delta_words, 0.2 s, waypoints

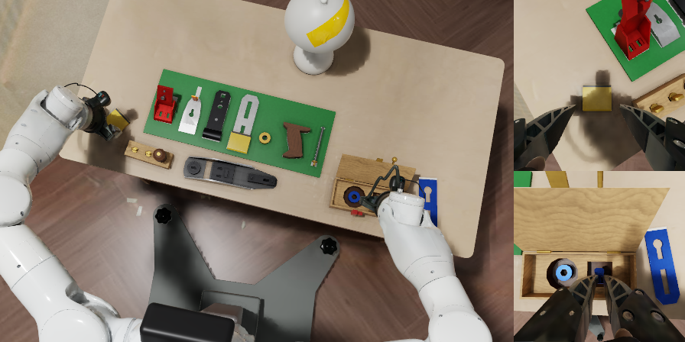R 330 1364 203, 6 96 27, 98 0 -21, 15. L -422 1367 427, 19 96 19, 69 0 -72, 69. Camera 1413, -1 98 21, 100 1 0

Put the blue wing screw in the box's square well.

R down 11 near 2 tipaway 0 close 15 L right 0 tipaway 0 open 1
